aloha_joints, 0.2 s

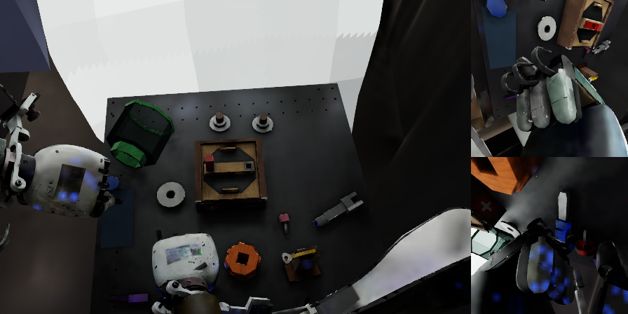R joints -26 -114 54 -84 -86 51, 319 138 12, 4 72 -70, -100 9 3, 26, tips 40 96 66, 43 44 72, 23 74 2, 36 73 -13, 47 71 -29. L joints 14 -55 95 115 -80 15, 465 258 107, 1 15 -99, -6 -99 -15, 51, tips 34 -110 79, 31 -32 82, 25 -73 17, 41 -70 5, 56 -67 -8. Camera 160 47 690, 50 -6 -86, -13 -99 0
[0.250, -0.965, 1.655, 2.013, -1.402, 0.257, 0.54, 0.034, -0.110, 0.079, 0.031, -0.032, 0.082, 0.025, -0.073, 0.017, 0.041, -0.070, 0.005, 0.056, -0.067, -0.008, -0.448, -1.997, 0.935, -1.472, -1.504, 0.893, 0.28, 0.040, 0.096, 0.066, 0.043, 0.044, 0.072, 0.023, 0.074, 0.002, 0.036, 0.073, -0.013, 0.047, 0.071, -0.029]

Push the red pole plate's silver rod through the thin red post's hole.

[0.250, -0.965, 1.655, 2.013, -1.402, 0.257, 0.52, 0.034, -0.110, 0.079, 0.031, -0.032, 0.082, 0.025, -0.073, 0.017, 0.041, -0.070, 0.005, 0.056, -0.067, -0.008, -0.445, -1.989, 0.922, -1.470, -1.509, 0.892, 0.34, 0.040, 0.097, 0.066, 0.043, 0.043, 0.072, 0.023, 0.074, 0.002, 0.036, 0.073, -0.013, 0.047, 0.071, -0.029]
